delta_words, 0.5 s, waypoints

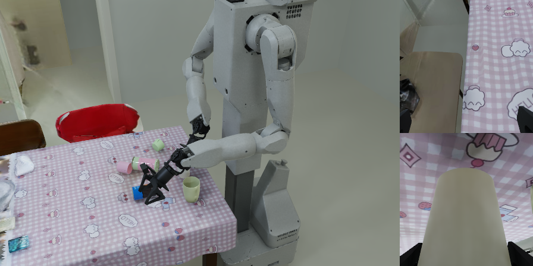R -83 1218 1499, -42 82 -39, 62 -6 -79, 69. L -223 1086 1141, -71 60 -38, -38 14 92, 89. Base. Head 0 66. Camera 1320, 0 56 83, 100 0 0

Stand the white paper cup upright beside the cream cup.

R right 2 down 2 near 26 tipaway 1 ccw 4 tipleft 4 close 1 L left 1 down 1 tipaway 0 B500500500
